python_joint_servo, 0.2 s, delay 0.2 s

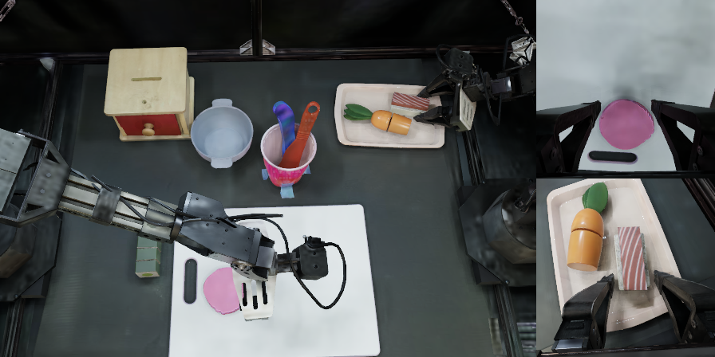R joints -95 12 54 79 48 -147, 281 -339 18, 21 71 -67, 96 -28 0, 48. L joints -11 26 0 1 59 -16, -83 16 50, 1 -7 -100, -100 -6 -1, 54. Camera -279 8 909, 41 -2 -91, -3 -100 1
right.servo_j([-1.664, 0.210, 0.945, 1.379, 0.833, -2.572])
right.gripper.move(0.048)
left.servo_j([-0.188, 0.451, -0.001, 0.024, 1.022, -0.274])
left.gripper.move(0.054)

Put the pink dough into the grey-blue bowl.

right.servo_j([-1.666, 0.206, 0.944, 1.369, 0.838, -2.567])
left.servo_j([-0.183, 0.463, -0.002, 0.018, 1.020, -0.271])
